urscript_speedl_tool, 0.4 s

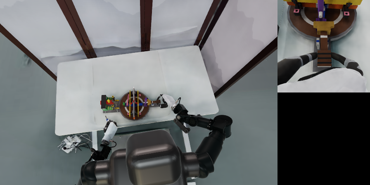R 118 1184 383, -73 68 -2, -6 -3 100, 23, tips -30 132 183, -35 171 191, -34 130 137, -57 133 135, -75 133 133. L -228 1210 237, -40 71 58, 85 6 52, 13, tips 46 133 180, 52 163 188, 48 129 136, 70 130 131, 89 132 128. Camera 1244, -1 93 36, 100 2 0

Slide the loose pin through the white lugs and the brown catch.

speedl(in_tool([-0.006, -0.003, 0.005, 0.00, 0.00, 0.01]), a=5) # right
rq_move(255) # right
set_thumb([0.000, 0.000, 0.000]) # right
set_index([0.000, 0.000, 0.000]) # right
set_middle([0.000, 0.000, 0.000]) # right
set_ring([0.000, 0.000, 0.000]) # right
set_little([0.000, 0.000, 0.000]) # right
speedl(in_tool([0.000, 0.000, 0.000, 0.00, 0.00, 0.00]), a=5) # left
rq_move(255) # left
set_thumb([0.000, 0.000, 0.000]) # left
set_index([0.000, 0.000, 0.000]) # left
set_middle([0.000, 0.000, 0.000]) # left
set_ring([0.000, 0.000, 0.000]) # left
set_little([0.000, 0.000, 0.000]) # left
